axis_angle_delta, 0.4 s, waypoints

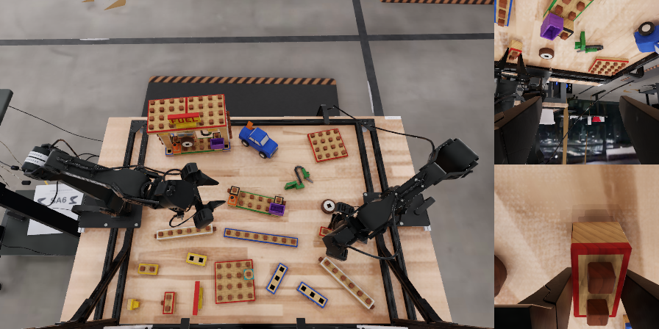R -89 -258 35, 7 26 -96, -96 29 1, 31. L -13 101 240, 27 -75 -60, 94 34 0, 56. Camera -296 6 1050, 42 1 -91, 0 -100 -1

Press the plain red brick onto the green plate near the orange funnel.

right position: 2.1 3.3 5.6; rotation: -0.80 -0.57 0.16 0.6; gripper: 1.8
left position: 0.0 0.0 0.0; rotation: 0.80 0.42 -0.42 0.1; gripper: 5.6
